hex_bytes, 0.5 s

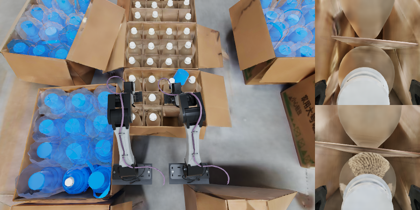R 124 1054 425, -5 90 43, 99 0 11, 90. L -162 1039 423, -3 90 43, 100 0 8, 90. Camera 1388, 1 94 33, 100 -1 0

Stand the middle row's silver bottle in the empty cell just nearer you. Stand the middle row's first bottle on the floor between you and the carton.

7F77FF813800800800CB47F98098128177F37FECB2
